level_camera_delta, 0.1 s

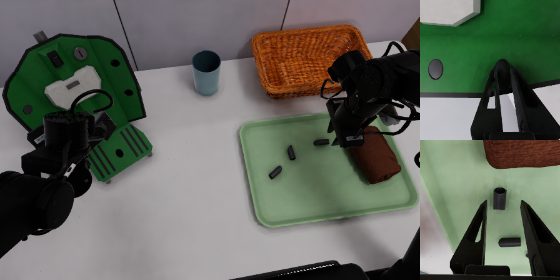R 287 627 315, 0 100 0, 11 0 -99, 31. L -313 531 261, -52 53 67, 38 85 -37, 13. Camera 674, 0 90 44, 100 0 0

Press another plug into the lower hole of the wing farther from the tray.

R500500500500500500500 L500501501500500500487
